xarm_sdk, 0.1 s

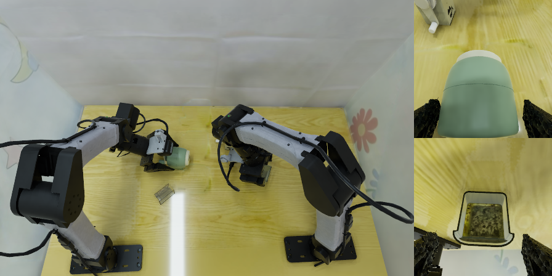R 221 -166 61, -23 -47 -85, 91 -41 -2, 83. L 288 118 48, -13 -78 -61, -99 17 0, 81. Camera 7 22 807, 41 -2 -91, -5 -100 0
right.set_servo_cartesian([221.0, -165.5, 61.1, -178.5, 31.6, 66.8])
right.set_gripper_position(748)
left.set_servo_cartesian([287.6, 118.3, 48.3, -179.6, -52.7, -99.9])
left.set_gripper_position(733)

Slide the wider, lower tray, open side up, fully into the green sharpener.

right.set_servo_cartesian([223.3, -166.7, 51.0, -179.6, 31.2, 66.3])
right.set_gripper_position(753)
left.set_servo_cartesian([290.5, 113.3, 48.2, -180.1, -53.6, -98.4])
left.set_gripper_position(729)
